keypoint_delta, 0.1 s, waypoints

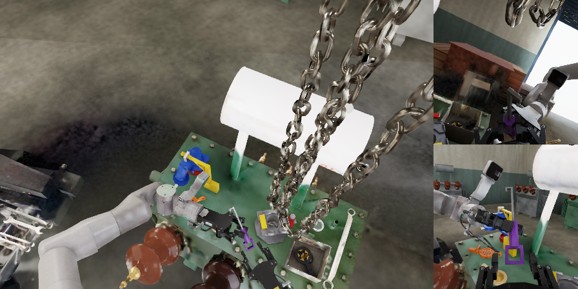R 103 915 193, -47 -6 88, 88 -8 47, 46. L 72 882 242, 90 -13 -42, -43 -45 -78, 15. Camera 1107, 0 86 52, 100 0 0

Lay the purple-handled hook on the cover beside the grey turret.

R498496511496502497503501502 L500499500506508511493495488
